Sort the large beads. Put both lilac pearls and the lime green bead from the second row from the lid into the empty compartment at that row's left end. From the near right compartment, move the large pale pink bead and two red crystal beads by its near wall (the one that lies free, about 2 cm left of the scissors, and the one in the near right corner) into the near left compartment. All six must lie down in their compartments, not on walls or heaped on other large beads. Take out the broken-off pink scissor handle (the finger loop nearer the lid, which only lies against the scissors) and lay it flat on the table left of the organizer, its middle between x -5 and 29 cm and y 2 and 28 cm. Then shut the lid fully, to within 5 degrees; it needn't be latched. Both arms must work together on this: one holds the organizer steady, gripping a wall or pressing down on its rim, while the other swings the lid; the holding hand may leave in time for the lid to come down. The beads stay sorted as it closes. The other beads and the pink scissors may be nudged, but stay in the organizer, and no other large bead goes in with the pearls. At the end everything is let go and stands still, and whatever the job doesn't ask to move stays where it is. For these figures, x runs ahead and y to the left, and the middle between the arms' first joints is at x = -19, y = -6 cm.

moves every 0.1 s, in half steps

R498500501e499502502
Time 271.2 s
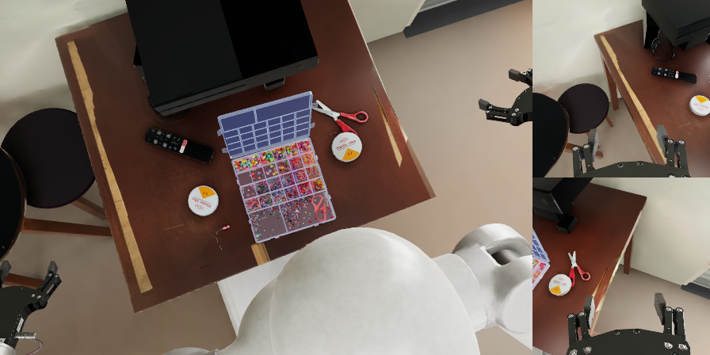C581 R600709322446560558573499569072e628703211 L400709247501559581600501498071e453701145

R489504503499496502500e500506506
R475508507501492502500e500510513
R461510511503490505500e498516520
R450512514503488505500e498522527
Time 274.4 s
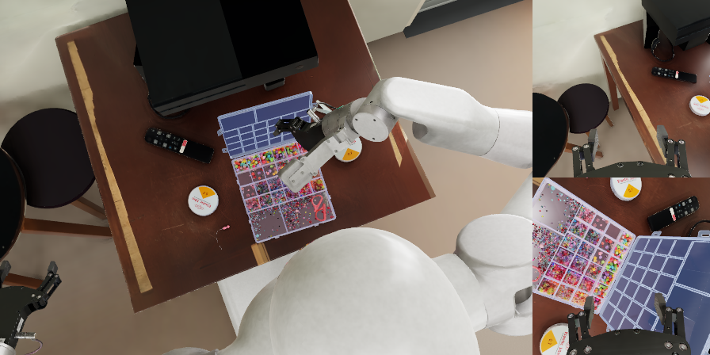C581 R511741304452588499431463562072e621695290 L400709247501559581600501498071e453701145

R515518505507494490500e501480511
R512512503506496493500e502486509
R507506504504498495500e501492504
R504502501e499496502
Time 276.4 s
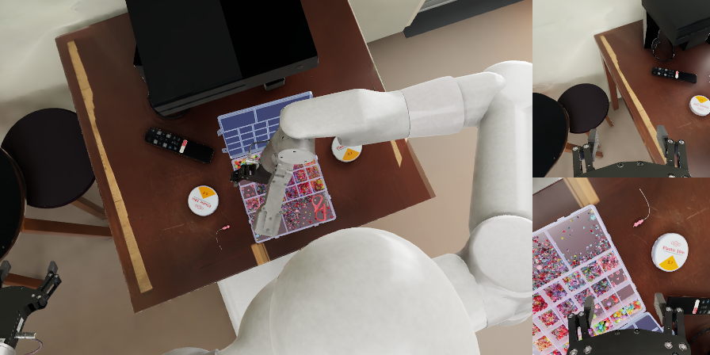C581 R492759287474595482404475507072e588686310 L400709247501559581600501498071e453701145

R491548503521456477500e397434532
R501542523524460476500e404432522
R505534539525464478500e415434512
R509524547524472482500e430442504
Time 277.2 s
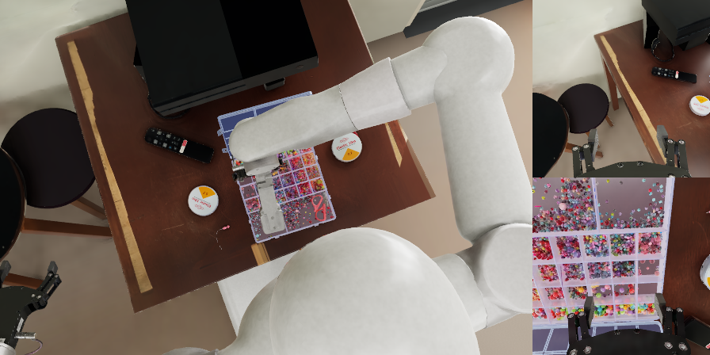C581 R494769296500600500404500471072e564669314 L400709247501559581600501498071e453701145

hold
hold
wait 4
R500504500500500500460
R500506500500502500460
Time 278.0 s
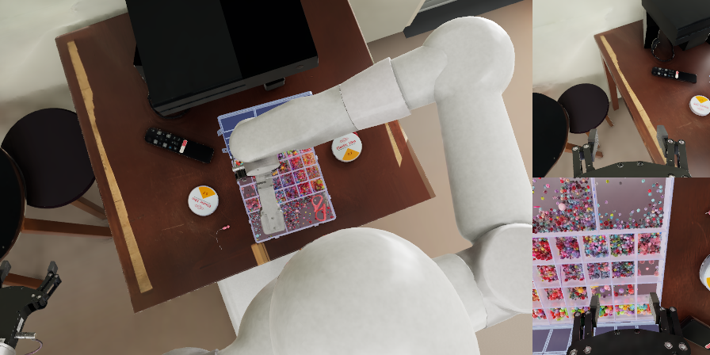C581 R494770296499600500404500471050e564668314 L400709247501559581600501498071e453701145

R500506500500502500460
R500506500500500500460e486480498
R498506499500500500472e482474499
R498502506502500499489
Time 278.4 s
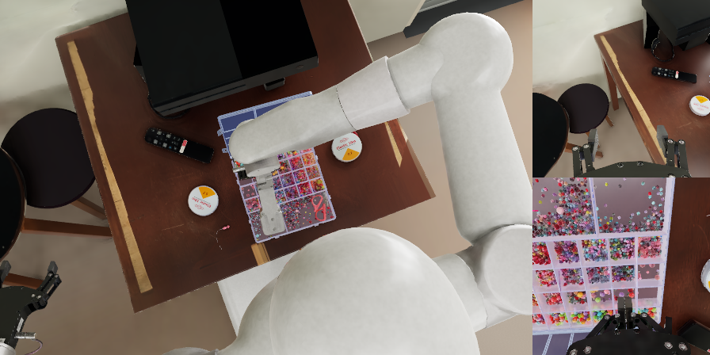C581 R494771295500600500404500472000e563666314 L400709247501559581600501498071e453701145

R497504503
R498506501
R500506500
R501508498e492490500
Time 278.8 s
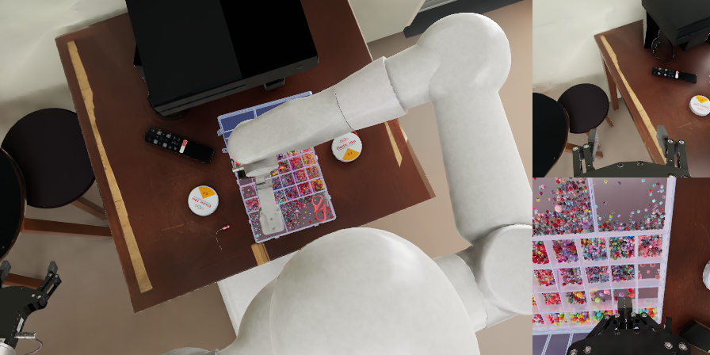C581 R494772295500600500404500472000e562666314 L400709247501559581600501498071e453701145

R502518501e490494499
R503524505
R503524503
R504516499
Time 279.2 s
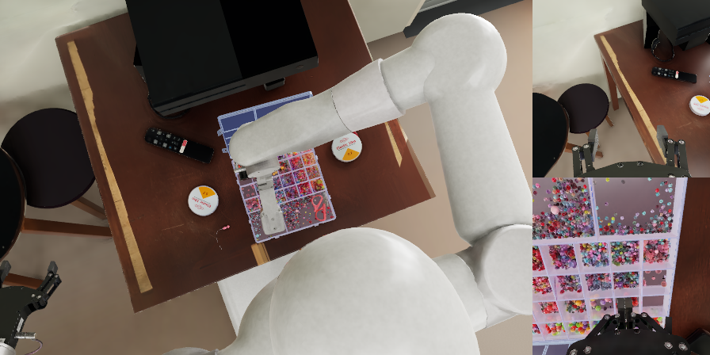C581 R495776296500600500404500472000e560667314 L400709247501559581600501498071e453701145

R504510501
R501510502
R501512502
R501508496
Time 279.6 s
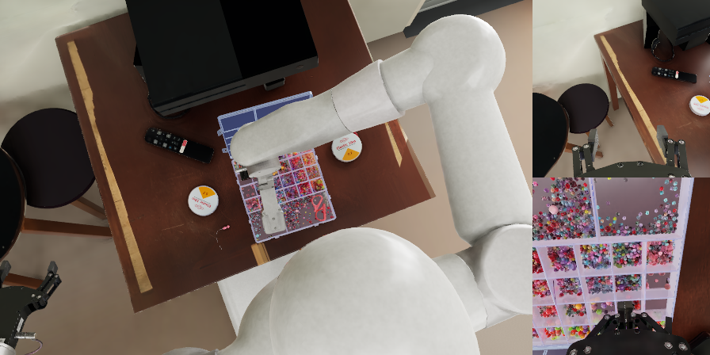C581 R495777296500600500404500472000e560667314 L400709247501559581600501498071e453701145

R500504492
R497504489
R495504488
R497504489
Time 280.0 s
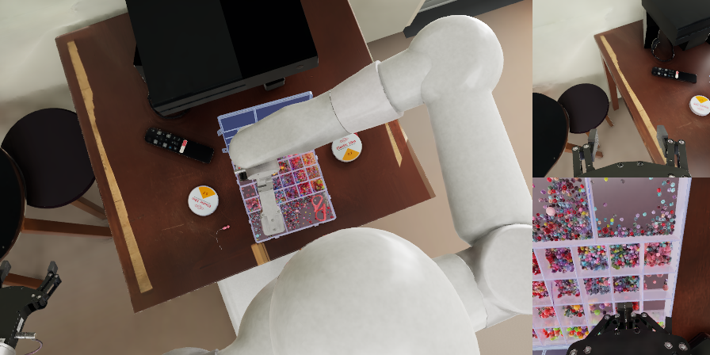C581 R495777296500600501404500472000e560667314 L400709247501559581600501498071e453701145

R498504491
R498496491
R498488491
R500492494498498499514
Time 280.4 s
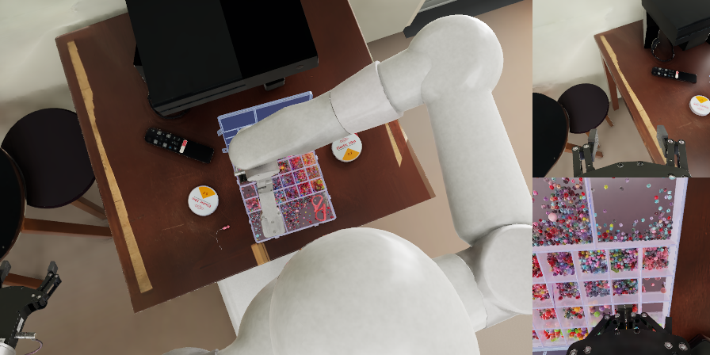C581 R495777295500600500404500472001e560667314 L400709247501559581600501498071e453701145

R498496501499498502511
R498502499500500500508
R500506500
R499506504
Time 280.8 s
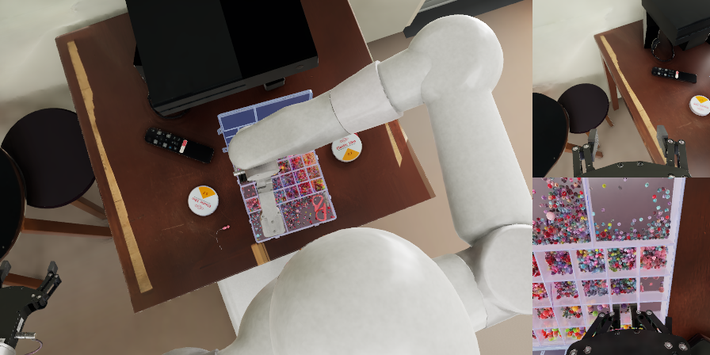C581 R494777295500600500404500472011e560667314 L400709247501559581600501498071e453701145

R498504508
R497502510
R497502510
R496496505
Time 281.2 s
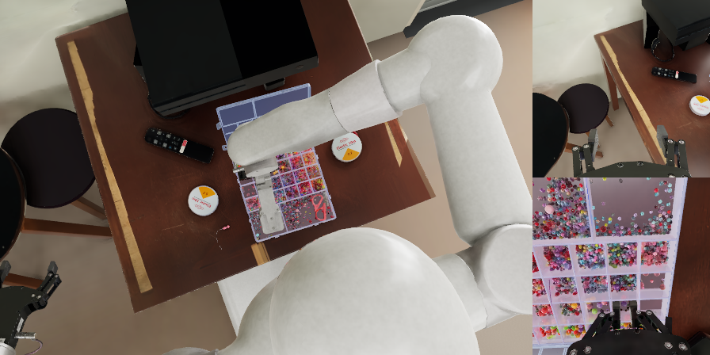C581 R494777296500600500404500471011e560667314 L400709247501559581600501498071e453701145

R498492501
R502494494
R501496488
R500502492
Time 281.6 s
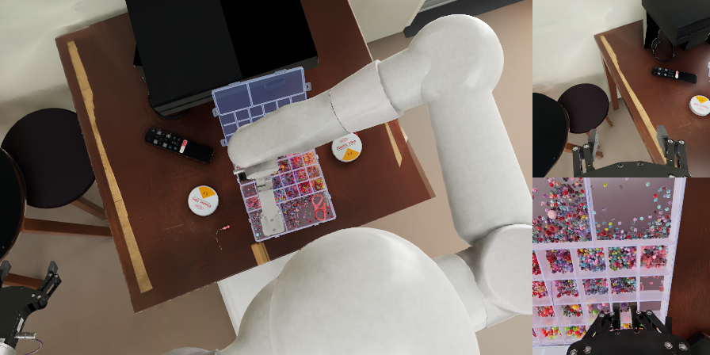C581 R494776295500600500404500472011e560667314 L400709247501559581600501498071e453701145

R499508498
R499510498
R499510498
R498508499499500502490
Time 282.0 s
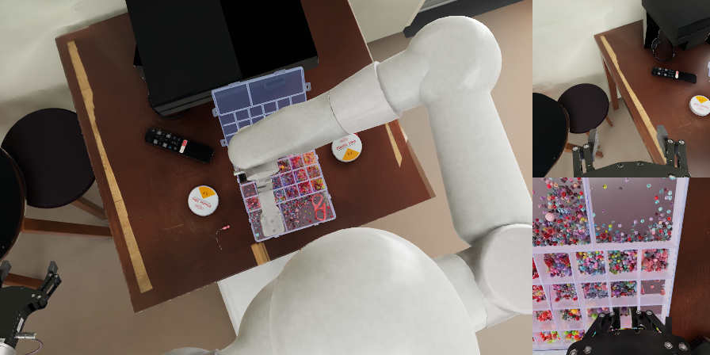C581 R494778295500600500404500471008e559668313 L400709247501559581600501498071e453701145

R500506500499500502490
hold
hold
R502490501
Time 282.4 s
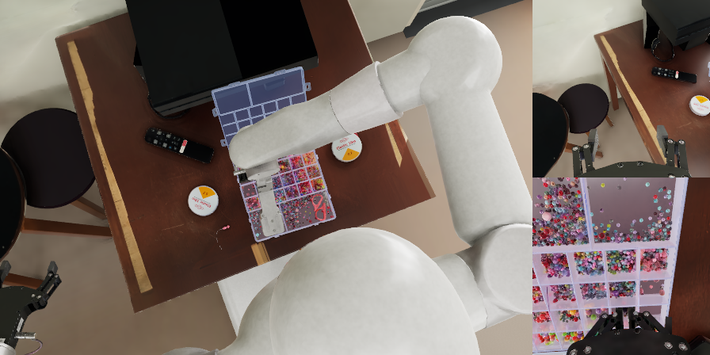C581 R494778295499600500404499472005e560668314 L400709247501559581600501498071e453701145

R500478500
R498470501
R495468503
R497480503
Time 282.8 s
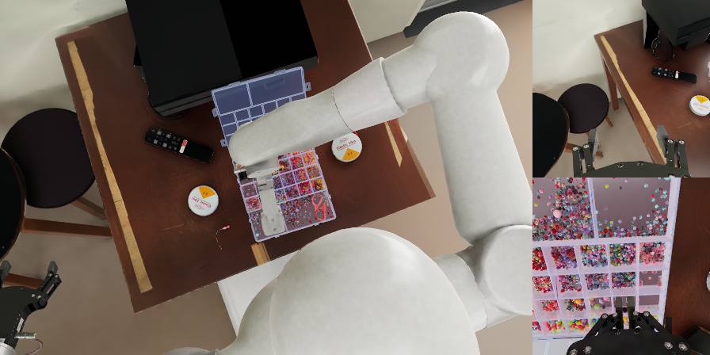C581 R494773295500600500404500472005e561665314 L400709247501559581600501498071e453701145

R496490501
R499496498
hold
hold
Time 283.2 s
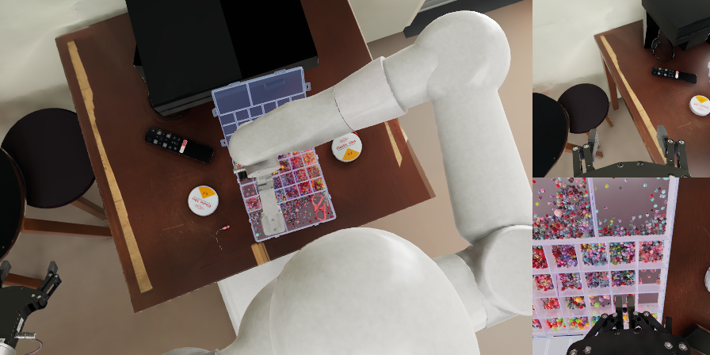C581 R494773295499600500404499471005e561665314 L400709247501559581600501498071e453701145

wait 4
R487500500
R475502499
R470502497
R472504496
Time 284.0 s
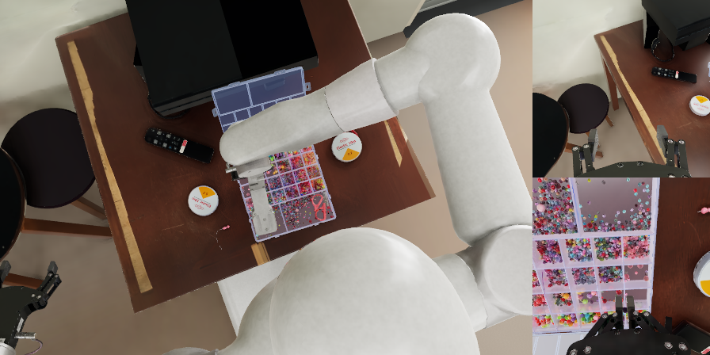C581 R490772295499600500404499472005e558666313 L400709247501559581600501498071e453701145

R478504498
R485506495
R489508495
R495514496
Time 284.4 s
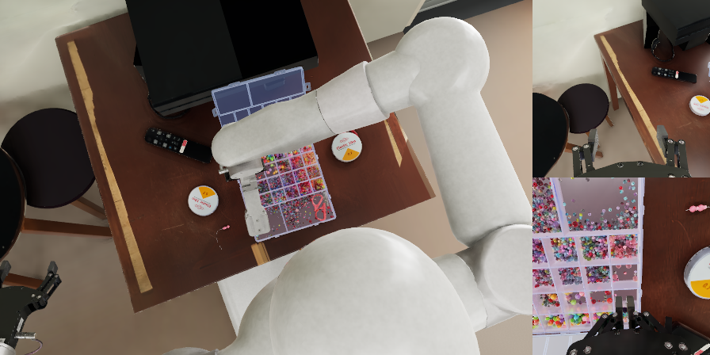C581 R487773295499600500404499472005e555667312 L400709247501559581600501498071e453701145

R499518498
R501514498
R499512502
R498512506
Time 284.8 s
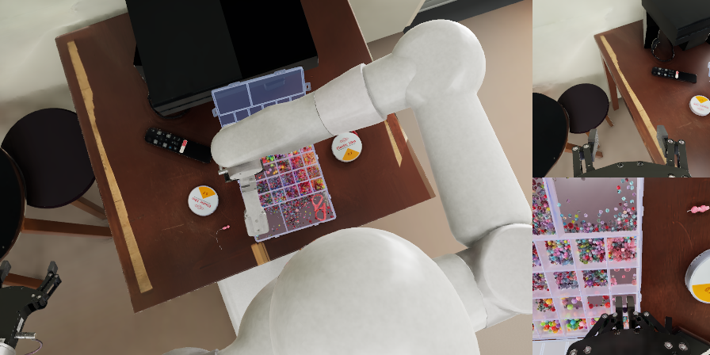C581 R487775295499600500404499472005e554668312 L400709247501559581600501498071e453701145

R499516504
R500516500
R502512499
R502508499501500498514
